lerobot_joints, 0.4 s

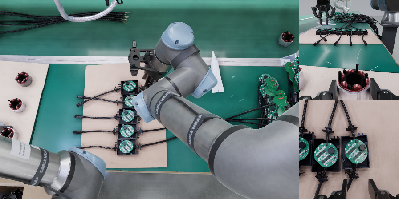R joints -54 -108 -120 -32 105 -56, 473 37 53, -1 31 -95, 100 5 0, 36. L joints -13 -133 -96 -115 72 175, 284 502 22, 9 -96 -26, -100 -9 0, 54. Camera 78 -7 973, 34 3 -94, 2 -100 -2
{"right_j1.pos": -54.0, "right_j2.pos": -108.0, "right_j3.pos": -119.7, "right_j4.pos": -32.1, "right_j5.pos": 105.0, "right_j6.pos": -55.7, "right_grip.pos": 41, "left_j1.pos": -13.3, "left_j2.pos": -133.5, "left_j3.pos": -95.8, "left_j4.pos": -114.9, "left_j5.pos": 72.2, "left_j6.pos": 174.9, "left_grip.pos": 62}

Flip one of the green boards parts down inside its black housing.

{"right_j1.pos": -52.5, "right_j2.pos": -111.5, "right_j3.pos": -121.3, "right_j4.pos": -26.7, "right_j5.pos": 104.7, "right_j6.pos": -54.3, "right_grip.pos": 33, "left_j1.pos": -13.3, "left_j2.pos": -129.0, "left_j3.pos": -95.0, "left_j4.pos": -120.1, "left_j5.pos": 72.2, "left_j6.pos": 174.8, "left_grip.pos": 77}
